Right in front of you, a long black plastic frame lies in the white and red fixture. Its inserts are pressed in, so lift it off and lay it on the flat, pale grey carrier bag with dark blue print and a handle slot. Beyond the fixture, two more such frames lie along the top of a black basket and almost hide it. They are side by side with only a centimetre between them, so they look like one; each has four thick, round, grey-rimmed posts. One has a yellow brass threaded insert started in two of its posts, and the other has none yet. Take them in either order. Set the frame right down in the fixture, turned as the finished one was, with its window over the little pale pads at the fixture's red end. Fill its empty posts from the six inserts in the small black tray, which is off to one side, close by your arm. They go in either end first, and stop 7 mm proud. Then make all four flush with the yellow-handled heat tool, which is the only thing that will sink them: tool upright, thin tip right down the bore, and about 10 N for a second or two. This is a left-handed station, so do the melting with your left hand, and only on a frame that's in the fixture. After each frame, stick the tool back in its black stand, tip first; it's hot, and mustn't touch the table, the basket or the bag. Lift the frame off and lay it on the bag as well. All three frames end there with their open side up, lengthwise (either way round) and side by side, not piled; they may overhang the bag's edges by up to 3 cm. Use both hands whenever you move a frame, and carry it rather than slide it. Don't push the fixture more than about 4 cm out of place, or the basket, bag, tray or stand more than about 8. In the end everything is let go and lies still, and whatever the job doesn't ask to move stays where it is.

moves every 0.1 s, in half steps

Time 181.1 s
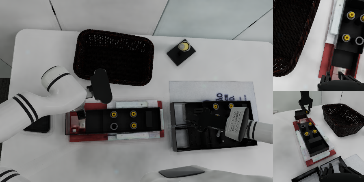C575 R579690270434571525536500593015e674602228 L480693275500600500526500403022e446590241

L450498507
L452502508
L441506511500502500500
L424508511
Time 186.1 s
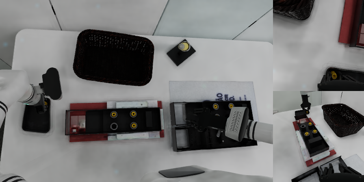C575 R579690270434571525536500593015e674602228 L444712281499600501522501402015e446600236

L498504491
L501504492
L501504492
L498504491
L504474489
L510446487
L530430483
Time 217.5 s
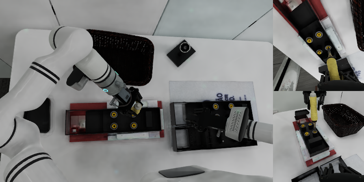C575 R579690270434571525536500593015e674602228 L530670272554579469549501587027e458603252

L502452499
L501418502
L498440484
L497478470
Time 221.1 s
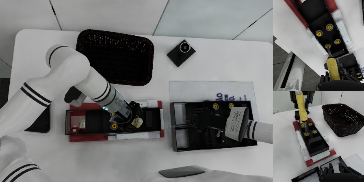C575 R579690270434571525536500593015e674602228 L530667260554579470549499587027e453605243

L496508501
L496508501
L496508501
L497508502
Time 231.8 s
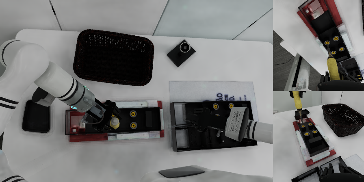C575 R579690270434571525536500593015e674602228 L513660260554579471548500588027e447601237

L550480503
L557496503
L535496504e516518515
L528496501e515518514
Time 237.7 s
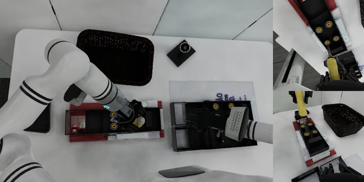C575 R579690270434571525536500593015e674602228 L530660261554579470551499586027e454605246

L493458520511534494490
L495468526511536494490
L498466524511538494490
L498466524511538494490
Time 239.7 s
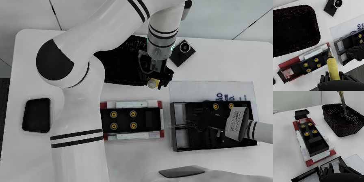C575 R579690270434571525536500593015e674602228 L537641286509596473592481465027e492576275

L523492525520534503490e530468503
L525490527520534500490
L523492528520536503490
L523496528519536506490
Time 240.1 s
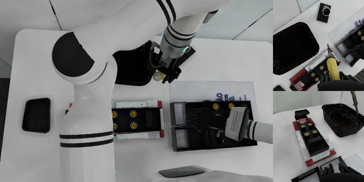C575 R579690270434571525536500593015e674602228 L541640292502599486580490441027e498571275

L523498528519534506490
L520502527518534507490
L520502527517536510490
L521504529517534510490
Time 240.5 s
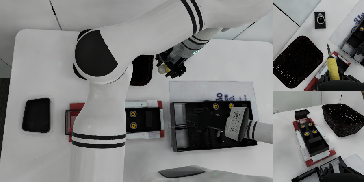C575 R579690270434571525536500593015e674602228 L544641298494600499563503422027e504569275

L523506531517534510490
L520508530518534511490
L521508529518534511490
L521510529518534514490
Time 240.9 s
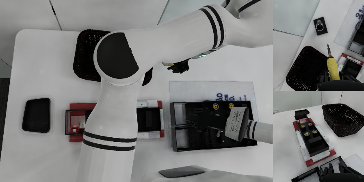C575 R579690270434571525536500593015e674602228 L548643305487598514542518411027e510569274

L521512532518534514490
L523512531518534514490
L521512532518534514490
L523512531518534514490
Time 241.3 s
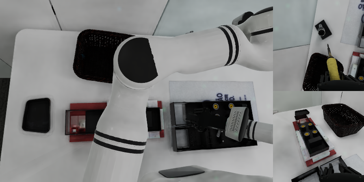C575 R579690270434571525536500593015e674602228 L551645311482594530517533407027e516570273

L520512530518534514490
L520512530518534514490
L521512532518534514490
L521510529517532513490
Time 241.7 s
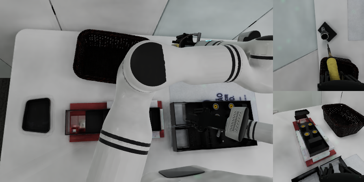C575 R579690270434571525536500593015e674602228 L555648318482587546491545411027e518571273

L518510524514528512490
L514508519512520509490e503518500
L511508512509516506490e501518502
L508512507506512505490
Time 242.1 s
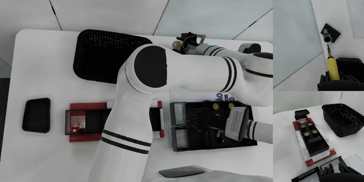C575 R579690270434571525536500593015e674602228 L558650322484582555476551417027e519574273

L505512506504510505490
L506508505504508505490
L506508505505508504490
L506508505504508502490
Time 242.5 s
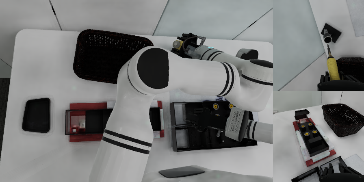C575 R579690270434571525536500593015e674602228 L559652323485580559470553421027e520575273

L506508505504508502490
L504504505502506503490
L503502500
hold
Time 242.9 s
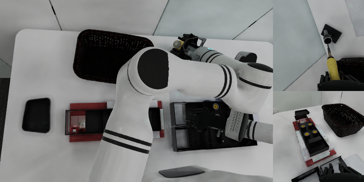C575 R579690270434571525536500593015e674602228 L559652324486579560466553422027e520576273

hold
hold
L510516500501496502490
L520532497503492500490
L530544500508508507490
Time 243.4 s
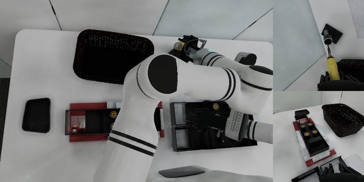C575 R579690270434571525536500593015e674602228 L561656324484577561467555423027e524579272

L530546513514526512490
L527546520516532515490
L526546518515530514490
L527546517515530514490
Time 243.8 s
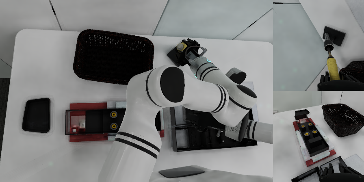C575 R579690270434571525536500593015e674602228 L567665329490568573447558439027e527586270

L526546518516530515490
L526542515514528515490
L523536511511524512490
L517530510509520508490
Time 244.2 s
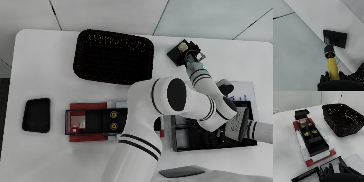C575 R579690270434571525536500593015e674602228 L571673332499560580431557456027e529592268

L508518504505510504490
L508514504504508502490
L509516506504510505490
L508516504504510505490
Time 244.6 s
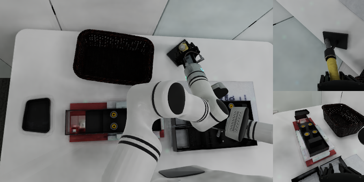C575 R579690270434571525536500593015e674602228 L573676334503557582426556463027e530595267

L507512502502508503490
L505510504504506502490
L505510504504506502490
L506510501502506503490
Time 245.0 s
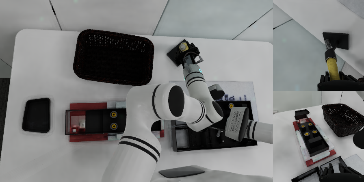C575 R579690270434571525536500593015e674602228 L574677335505555584423556469027e530597266

L506512501501504502490e508502494
L504510499501504502490
L504504499
L503502498
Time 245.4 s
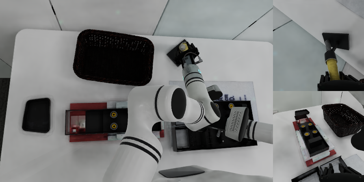C575 R579690270434571525536500593015e674602228 L574679335506554584422555471027e531597265

L503502498
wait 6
L499502498500500500520
L499500498500500500520
L500500500500500500518
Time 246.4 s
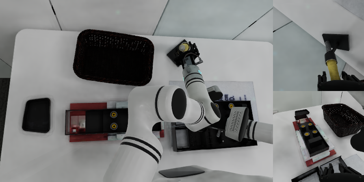C575 R579690270434571525536500593015e674602228 L575679334507554584422555471044e531597265

hold
hold
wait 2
L486476488
L472450476
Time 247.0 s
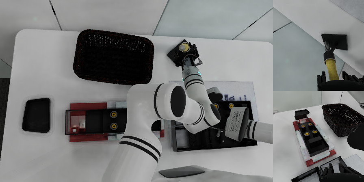C575 R579690270434571525536500593015e674602228 L573677332507555583422555471046e529595267

L467436479
L461436484500494497500
L459440478499492496500
L470456487500492497500
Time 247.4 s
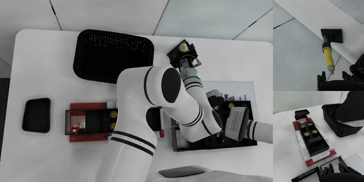C575 R579690270434571525536500593015e674602228 L566666327505555583424556468046e524586271

L468482494499482488500
L463502490493472480500
L454510489490468480500
L456508491492468479500
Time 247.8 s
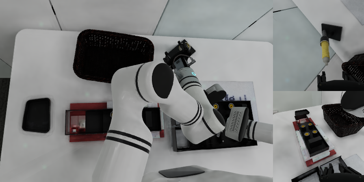C575 R579690270434571525536500593015e674602228 L559665325497558581439564452046e521586272

L454508489492468479500
L453508487492468479500
L454508489492468479500
L454510489492468479500
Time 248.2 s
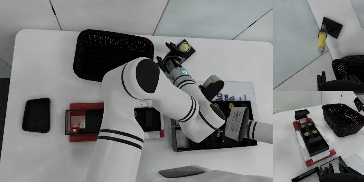C575 R579690270434571525536500593015e674602228 L550667323489564576463568437046e516587273

L454510489492466479500
L453510487491466477500
L454508489491468477500
L453508490492468479500
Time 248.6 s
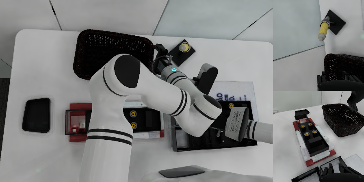C575 R579690270434571525536500593015e674602228 L541668320483571568491568427046e509589274

L454508489492466479500
L455508486490468480500
L453508487490468480500
L452508488492466479500
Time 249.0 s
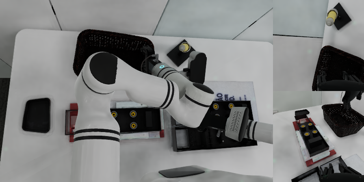C575 R579690270434571525536500593015e673604227 L533670318480578559518562424046e500590275

R488500504492512496500 L453508487492466479500
R478500507484526489500 L453510487491468477500
R466500501482530489506 L450512482491468477500
R466502501482528489506 L449512478492466479500
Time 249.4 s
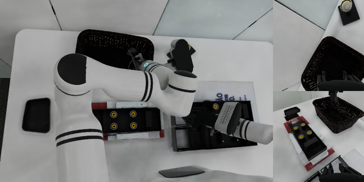C575 R576690271445578528552506585019e666617222 L524672315480585549545553428046e489591273

R463500507483528487507 L449516471492466479500
R462496509483528487500e411582528 L445518466492468479500e431522474
R460492510484526489505e404572539 L440520460492468479500e423524467
R459494508483526490500 L438522456492466479500
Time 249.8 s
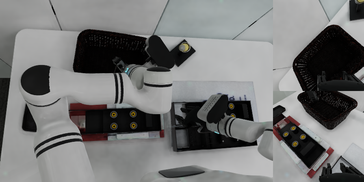C575 R571691273459587527570511571025e650631227 L514676307484590540568540439046e476594268

R472494506491516494500 L460514473493480488500
R474494505492514493500 L461514471493482488495
R479500505487522490500 L459518461494478482495
R472496506491516494500 L453520463493478488500
